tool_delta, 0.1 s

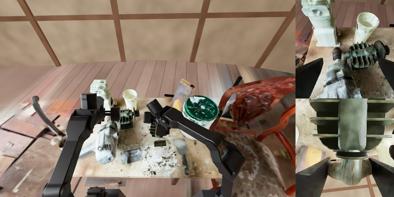R 57 668 464, -4 80 60, -99 -10 7, 56. L -228 555 429, 1 67 74, 100 -1 -1, 86. Camera 829, -1 73 68, 100 2 0

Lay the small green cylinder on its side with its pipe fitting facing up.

R501498501490486489461 L500500500
